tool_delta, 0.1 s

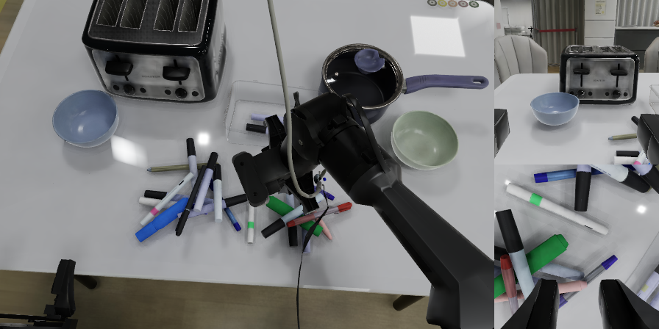R 53 559 238, -13 98 12, -39 -16 91, 25. L -296 499 79, 5 -4 100, 100 5 -5, 88. Camera 692, 0 91 42, 100 0 0

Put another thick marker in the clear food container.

R511463516510496489501
